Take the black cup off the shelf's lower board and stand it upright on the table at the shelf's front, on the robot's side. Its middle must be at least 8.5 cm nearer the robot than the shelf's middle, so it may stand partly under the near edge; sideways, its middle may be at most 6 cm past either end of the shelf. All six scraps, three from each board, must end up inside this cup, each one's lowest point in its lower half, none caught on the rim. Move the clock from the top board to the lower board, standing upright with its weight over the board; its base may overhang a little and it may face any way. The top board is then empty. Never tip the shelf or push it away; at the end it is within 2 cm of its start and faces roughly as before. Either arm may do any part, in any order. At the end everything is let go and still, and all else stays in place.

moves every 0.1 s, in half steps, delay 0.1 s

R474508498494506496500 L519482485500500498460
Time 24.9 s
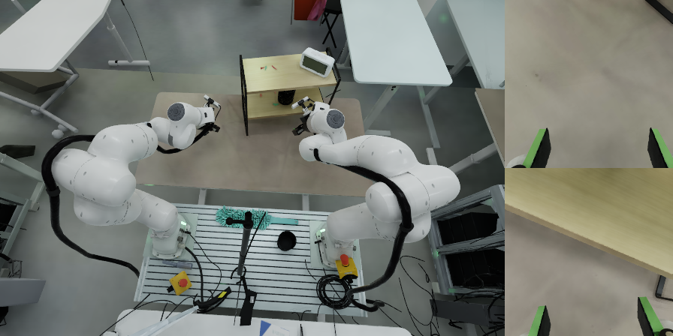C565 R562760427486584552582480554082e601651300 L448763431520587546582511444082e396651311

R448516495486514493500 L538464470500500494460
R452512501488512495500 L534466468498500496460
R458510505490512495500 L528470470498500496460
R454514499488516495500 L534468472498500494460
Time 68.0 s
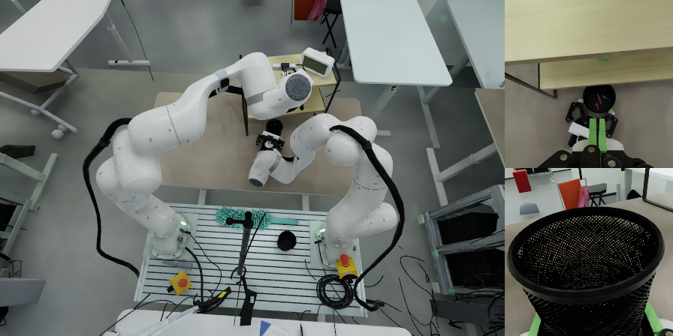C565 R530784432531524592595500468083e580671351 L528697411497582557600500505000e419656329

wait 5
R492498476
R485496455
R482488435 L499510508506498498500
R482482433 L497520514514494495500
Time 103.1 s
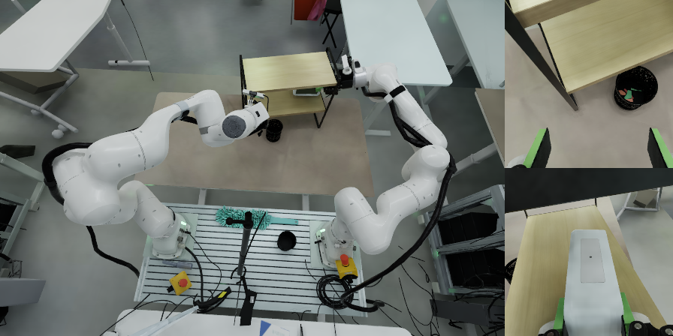C565 R577735468404527503503501600048e666718350 L503721409517575564596500473082e393652307

R502504502
R502504502
R502504502
R502504502
R502504502
R502504502
R502504502
R502504502500500500524
R502504502500500500524
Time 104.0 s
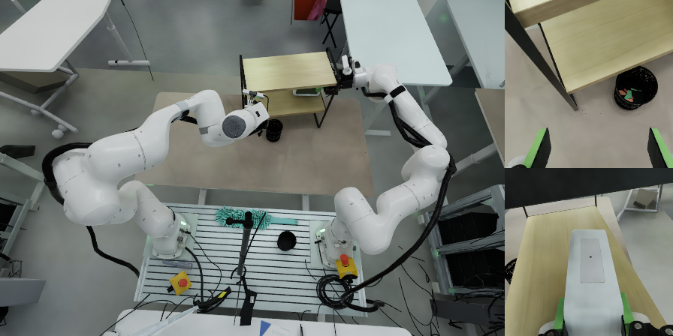C565 R577735468404526503503500600048e666718350 L503721409517575564596500473082e393652307

R502504502500500500524
R500498500500500500517
R498492500500500500508
hold
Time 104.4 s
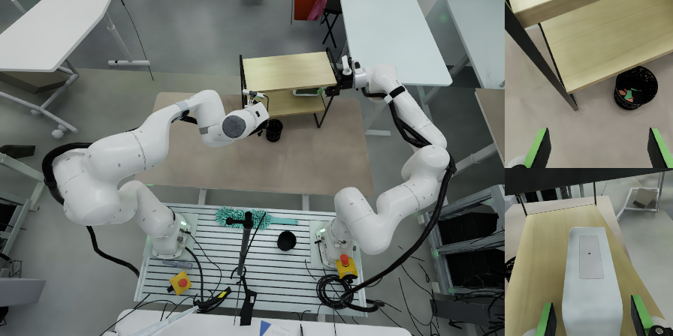C565 R577736469404526503503500600072e666718350 L503721409517575564596500473082e393652307

hold
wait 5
R528500498
R556498498
R578498495
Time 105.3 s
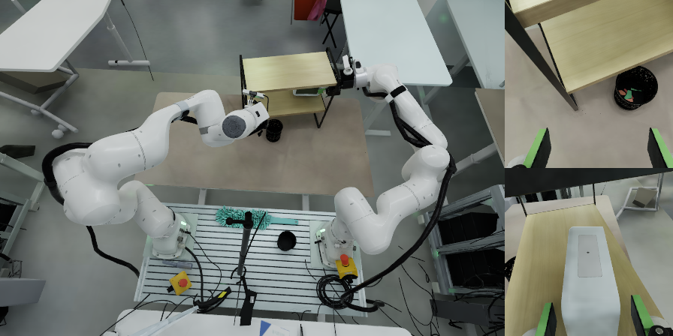C565 R580736469404527503503501600072e666718350 L503721409517575564596500473082e393652307

R566498494
R546500497
R534500500
R522500499
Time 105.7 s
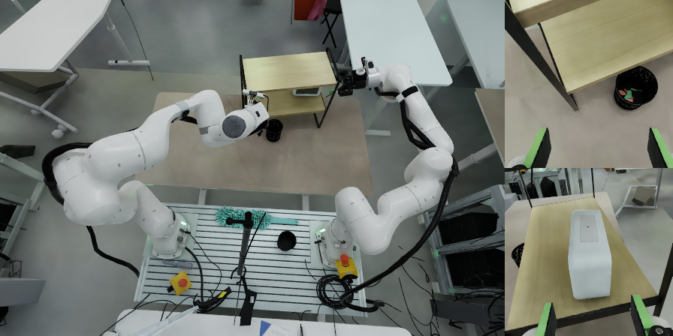C565 R594735468404527503503501600072e668718348 L503721409517575564596500473082e393652307

R520500499
R518500499
R522500499
R518500497e502494496
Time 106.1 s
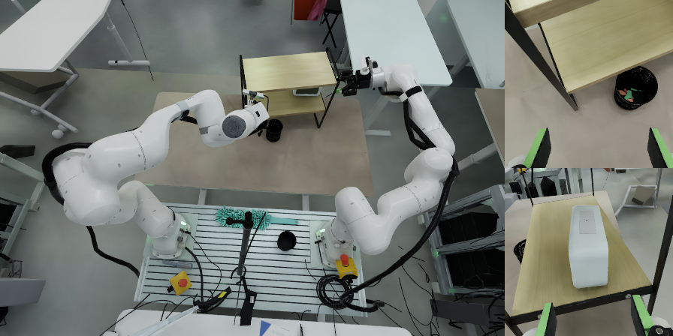C565 R598735468404527503503501600072e668718347 L503721409517575564596500473082e393652307

R514500499e500492496
R514500499
R514500499
R514502499
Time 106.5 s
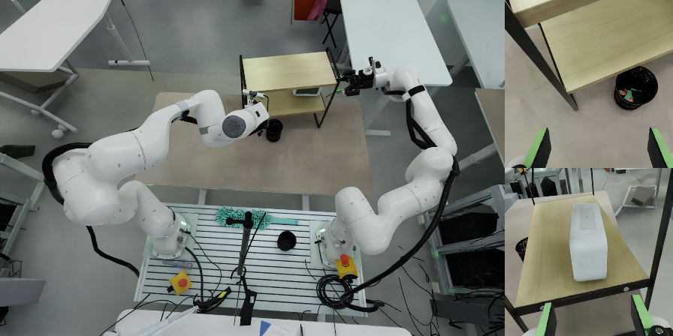C565 R601735468404527503503501600072e668717347 L503721409517575564596500473082e393652307

R508502499
hold
hold
hold
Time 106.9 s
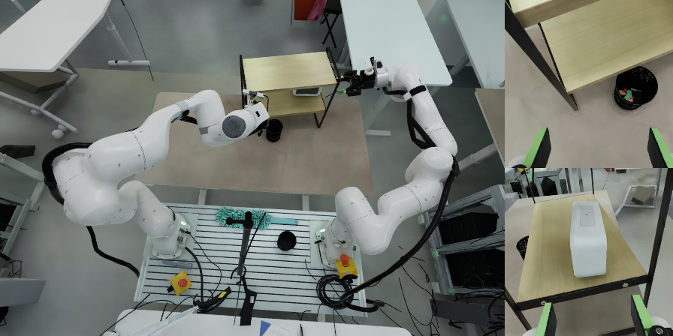C565 R602735468404527503503501600072e668717347 L503721409517575564596500473082e393652307

hold
hold
hold
hold
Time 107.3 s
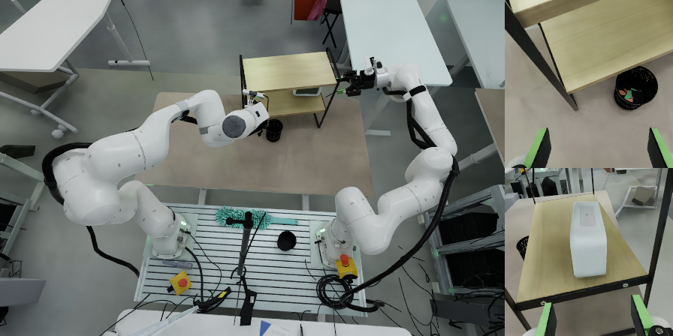C565 R602735468404527503503500600072e668717347 L503721409517575564596500473082e393652307

hold
hold
hold
hold
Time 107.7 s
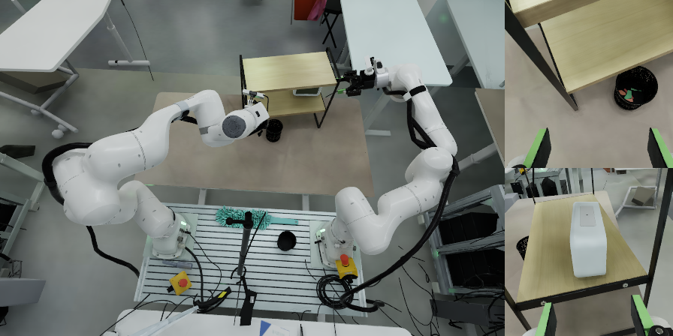C565 R602735468404527503503500600072e668717347 L503721409517575564596500473082e393652307

hold
hold
hold
hold
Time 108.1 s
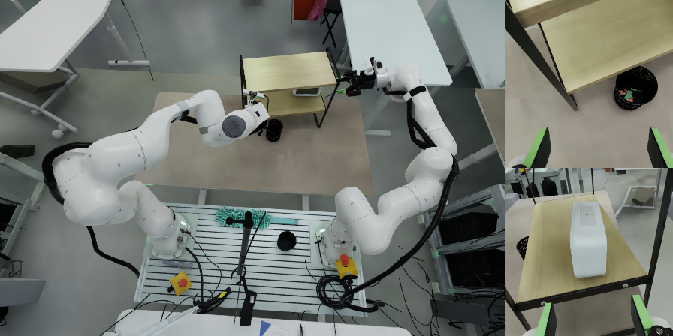C565 R602735468404527503503500600072e668718347 L503721409517575564596500473082e393652307

done
